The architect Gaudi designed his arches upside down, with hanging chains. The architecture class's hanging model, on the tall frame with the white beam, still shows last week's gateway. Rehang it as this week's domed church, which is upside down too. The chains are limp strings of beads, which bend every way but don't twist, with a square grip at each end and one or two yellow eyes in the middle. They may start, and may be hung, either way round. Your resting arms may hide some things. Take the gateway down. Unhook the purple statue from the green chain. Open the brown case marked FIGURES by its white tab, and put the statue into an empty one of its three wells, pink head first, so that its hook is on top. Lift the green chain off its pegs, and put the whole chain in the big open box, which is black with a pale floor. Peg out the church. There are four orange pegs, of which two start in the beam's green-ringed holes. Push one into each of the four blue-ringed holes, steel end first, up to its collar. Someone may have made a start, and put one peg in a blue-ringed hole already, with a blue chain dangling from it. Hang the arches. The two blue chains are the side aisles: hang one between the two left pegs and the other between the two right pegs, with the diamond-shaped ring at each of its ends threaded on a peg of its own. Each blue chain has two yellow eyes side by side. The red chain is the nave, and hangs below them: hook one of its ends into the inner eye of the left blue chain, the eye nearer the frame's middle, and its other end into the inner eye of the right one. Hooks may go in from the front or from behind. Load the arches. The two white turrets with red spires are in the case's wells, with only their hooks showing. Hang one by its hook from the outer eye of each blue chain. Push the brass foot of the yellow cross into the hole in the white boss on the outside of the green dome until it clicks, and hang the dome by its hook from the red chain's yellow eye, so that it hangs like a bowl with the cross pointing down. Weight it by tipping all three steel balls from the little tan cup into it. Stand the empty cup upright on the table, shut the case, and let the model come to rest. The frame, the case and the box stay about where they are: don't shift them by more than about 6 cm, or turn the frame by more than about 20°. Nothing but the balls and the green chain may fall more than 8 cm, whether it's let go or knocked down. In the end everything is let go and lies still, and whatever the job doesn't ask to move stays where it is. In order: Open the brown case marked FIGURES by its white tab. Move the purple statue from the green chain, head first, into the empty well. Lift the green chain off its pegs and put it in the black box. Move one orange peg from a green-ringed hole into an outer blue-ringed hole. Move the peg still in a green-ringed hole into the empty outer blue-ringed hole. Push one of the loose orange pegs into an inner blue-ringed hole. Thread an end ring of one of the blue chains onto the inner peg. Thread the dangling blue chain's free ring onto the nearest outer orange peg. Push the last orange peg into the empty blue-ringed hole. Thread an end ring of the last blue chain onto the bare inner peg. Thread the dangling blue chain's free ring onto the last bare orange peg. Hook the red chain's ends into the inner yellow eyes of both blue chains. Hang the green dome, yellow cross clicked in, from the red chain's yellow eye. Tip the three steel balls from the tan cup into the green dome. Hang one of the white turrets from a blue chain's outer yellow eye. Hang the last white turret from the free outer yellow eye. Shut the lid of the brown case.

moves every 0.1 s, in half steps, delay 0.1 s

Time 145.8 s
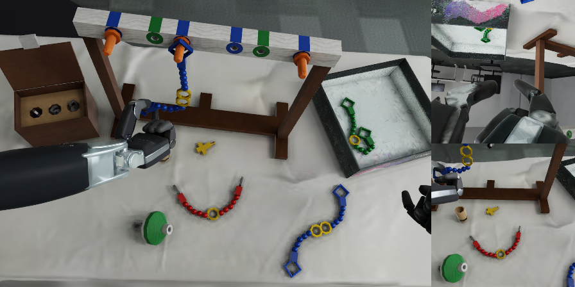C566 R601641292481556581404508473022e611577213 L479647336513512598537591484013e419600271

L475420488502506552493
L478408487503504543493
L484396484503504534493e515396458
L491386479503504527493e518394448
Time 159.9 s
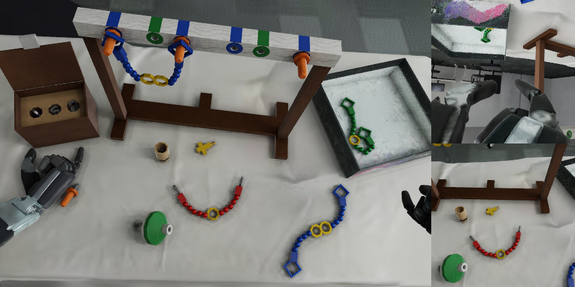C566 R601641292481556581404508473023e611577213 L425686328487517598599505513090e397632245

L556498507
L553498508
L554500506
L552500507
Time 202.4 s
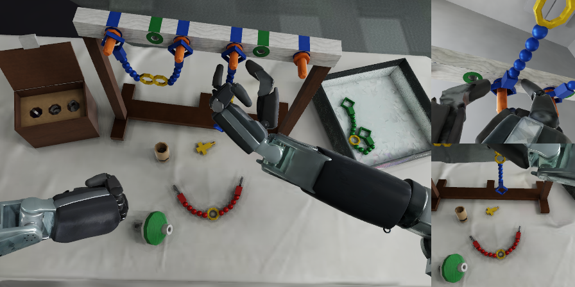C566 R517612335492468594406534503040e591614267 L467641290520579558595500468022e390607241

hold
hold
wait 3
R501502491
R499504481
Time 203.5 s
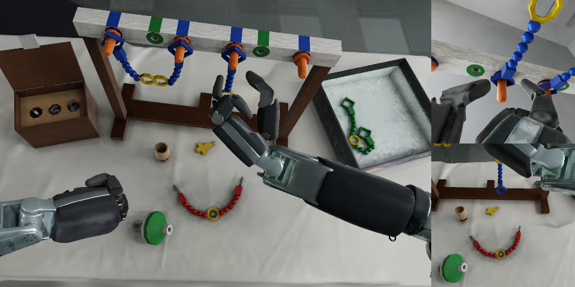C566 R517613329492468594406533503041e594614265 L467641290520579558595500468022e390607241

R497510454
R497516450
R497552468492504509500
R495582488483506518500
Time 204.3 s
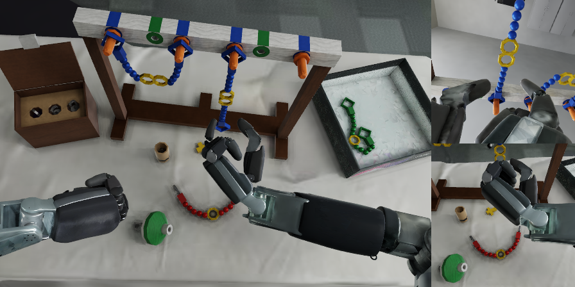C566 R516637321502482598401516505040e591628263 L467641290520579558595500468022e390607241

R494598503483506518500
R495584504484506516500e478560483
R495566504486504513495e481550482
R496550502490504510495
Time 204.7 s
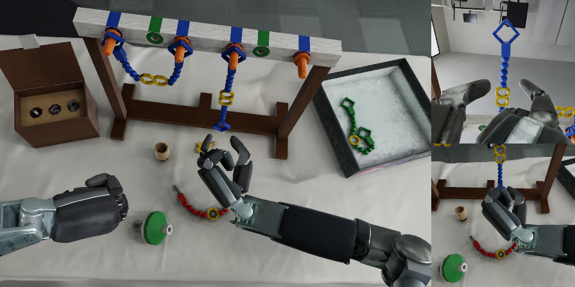C566 R515656322508495600400504508038e587639261 L467641290520579558595500468022e390607241

R497532501494504506500
R497522501497502505500
R498512499
R498504499
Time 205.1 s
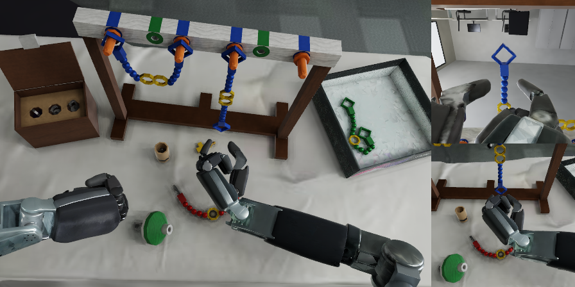C566 R515663323510500599400500510034e585643260 L467641290520579558595500468022e390607241

hold
hold
R498500511
R501500522
R505498540
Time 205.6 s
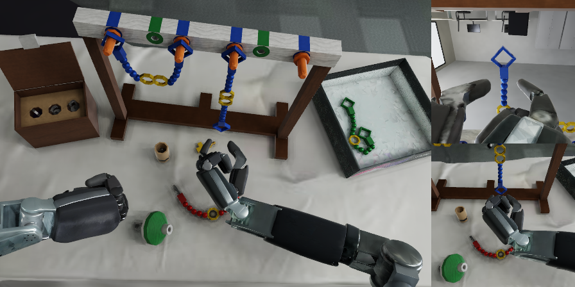C566 R515663325510500600400500510034e584643260 L467641290520579558595500468022e390607241

R505498551
R503496546
R503496534
R502498524
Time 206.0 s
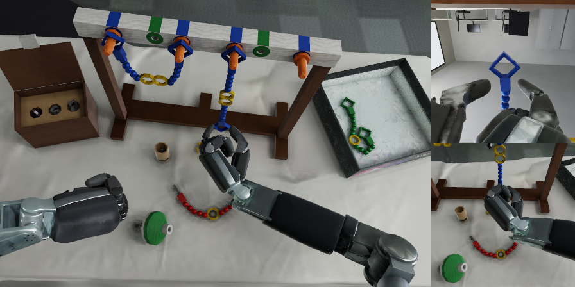C566 R516663333510500600400500510034e582642262 L467641290520579558595500468022e390607241

R501498519
R498498511500500500490
R498498503500500500490
hold
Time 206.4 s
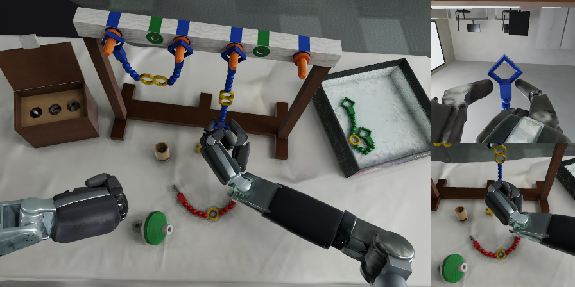C566 R516663336510499600400500510026e580642263 L467641290520579558595500468022e390607241

hold
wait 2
R500500500500500500490
R500500500500500500490
hold
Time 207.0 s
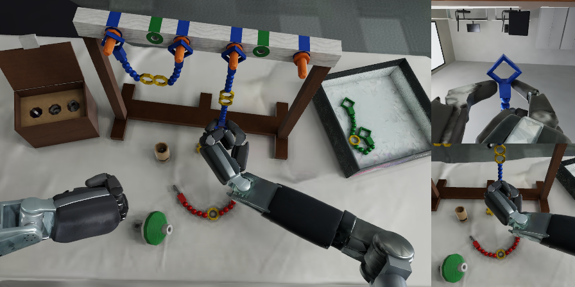C566 R516663336510500600400500510015e580642263 L467641290520579558595500468022e390607241

hold
hold
hold
R500500500500500500490
R500500500500500500490
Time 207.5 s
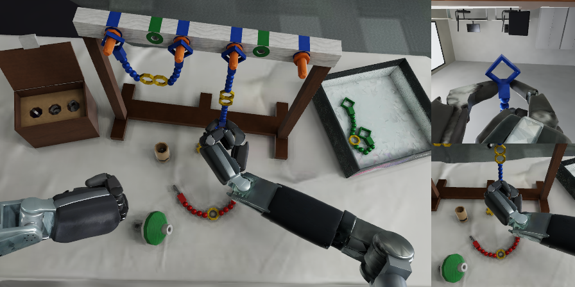C566 R516663336510500600400500510013e580642263 L467641290520579558595500468022e390607241

R500500500500500500492
R500500500500500500492
R500500500500500500492
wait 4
R503498499499498495492
R506496497498498487492
R516490496499494469492
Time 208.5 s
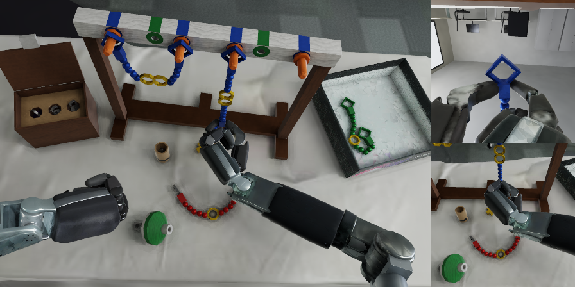C566 R516663336509500600400503509013e581641263 L467641290520579558595500468022e390607241

R522486494498490455492
R527480493498488443492
R530480492498486436492
R530474492497486433492
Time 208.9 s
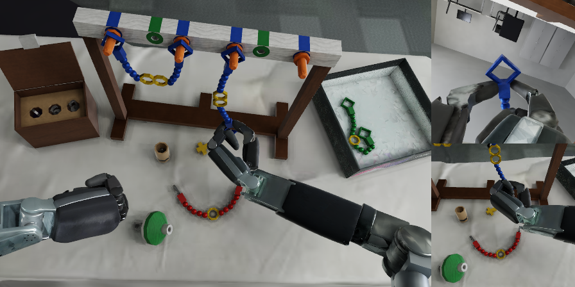C566 R521661335502501600408538501013e587632265 L467641290520579558595500468022e390607241

R530472492497486433492
R534454490499486435492
R540438486499486435492
R537428484499484435492
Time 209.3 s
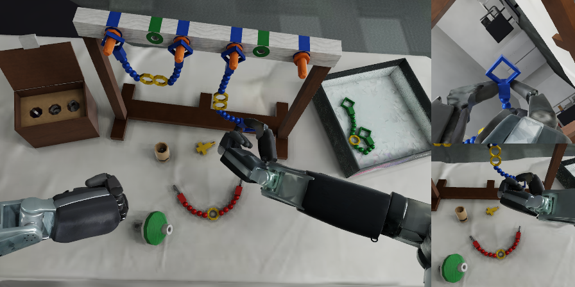C566 R529652332492508599443582489013e592614265 L467641290520579558595500468023e390607241

R534426485499486435492e508388493
R528414484499488442492e501384487
R523402484500490449492
R516386480503492463492
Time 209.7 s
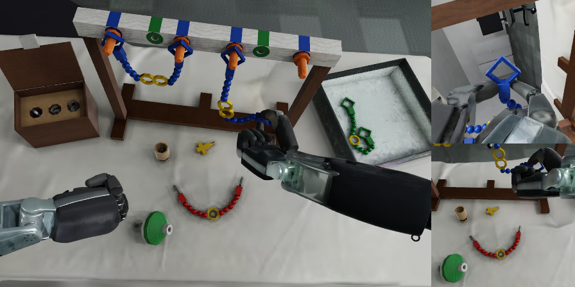C566 R535636328488517598485597482013e594593262 L467641290520579558595500468023e390607241

R509374477503494474492
R506380478503494479492e492408454
R505390480502494480492e487412451
R504414489503496483492
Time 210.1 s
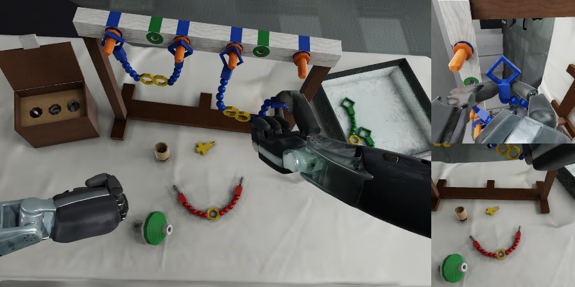C566 R536613323486520597503598480013e594578255 L467641290520579558595500468023e390607241

R504436498504498489492
R504470509501500494492
R504492516e482478494
R503504511e486482496
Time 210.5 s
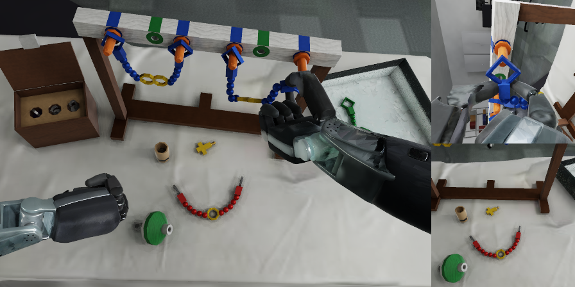C566 R537605323486520597508598481013e592571251 L467641290520579558595500468023e390607241

R501496503
hold
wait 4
R503500506
R504502509
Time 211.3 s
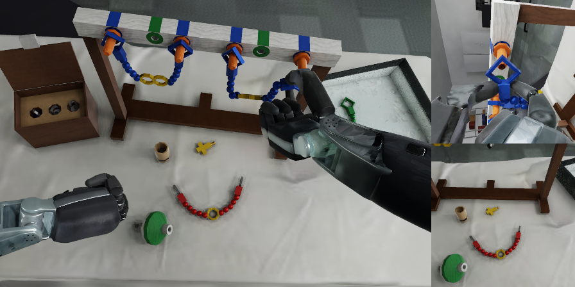C566 R537605324487519597508598482013e591569250 L467641290520579558595500468023e390607241

R503504511
R502504508
R502502508e488486497
R501502510e485486498
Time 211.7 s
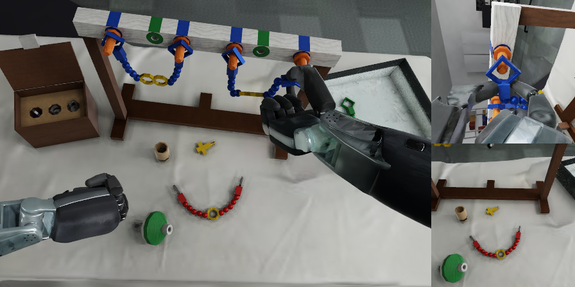C566 R537606326487519597508598482013e590569251 L467641290520579558595500468023e390607241

R501498510
R501502510
R501502510
R501504510
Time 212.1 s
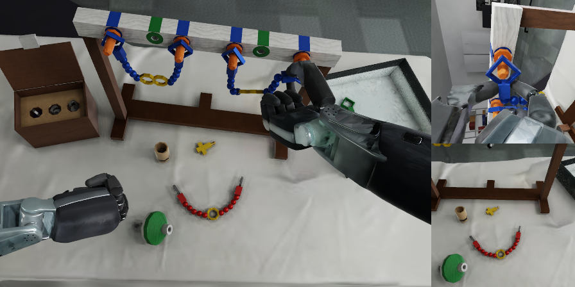C566 R538606328487519597509598482013e588567251 L467641290520579558595500468023e390607241

R501504510
R501504510
R501504510
R501504510
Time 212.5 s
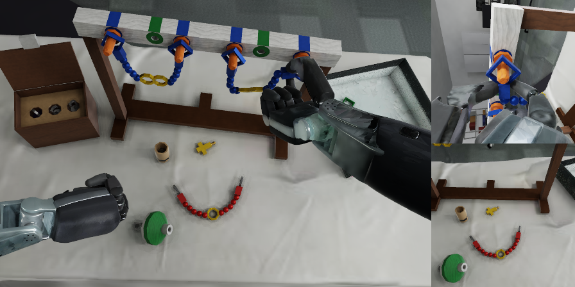C566 R538606330487519597508598482013e587568252 L467641290520579558595500468023e390607241

R502504513
R501504510e489494503
R502508508e490494501
R500506507
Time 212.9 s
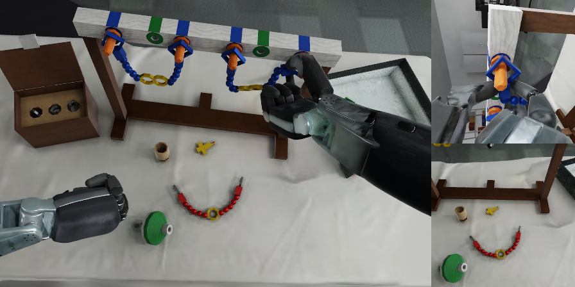C566 R538607332487519597509598482013e586567253 L467641290520579558595500468023e390607241

R500504504
R501504503
hold
hold
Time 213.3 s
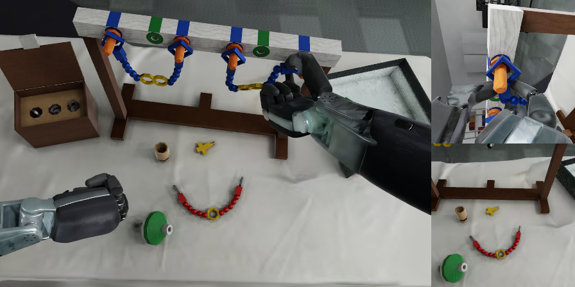C566 R538607333487519597509598482013e585567253 L467641290520579558595500468023e390607241

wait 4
R500500500500500500515
R500500500500500500515
R500500500500500500510
hold
hold
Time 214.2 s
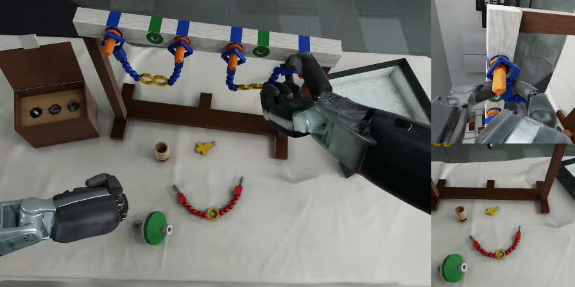C566 R538608333487519597509598482016e585567253 L467641290520579558595500468023e390607241

hold
R500500500500500500527
R500500500500500500527
R500500500500500500514
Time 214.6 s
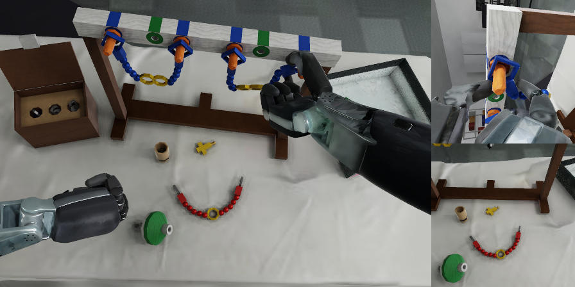C566 R538608333487519597509598482033e585567253 L467641290520579558595500468023e390607241

R500500500500500500505
hold
hold
hold
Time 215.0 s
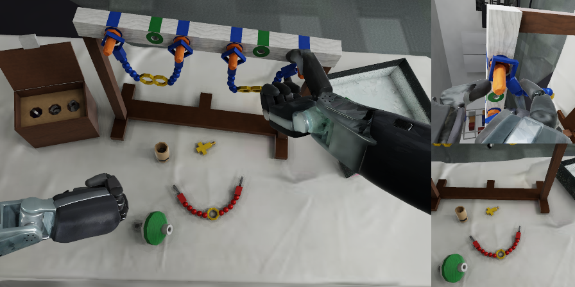C566 R538608333487519597509598482039e585567253 L467641290520579558595500468023e390607241

R500500500500500500527
R500500500500500500527
R500500500500500500513
hold
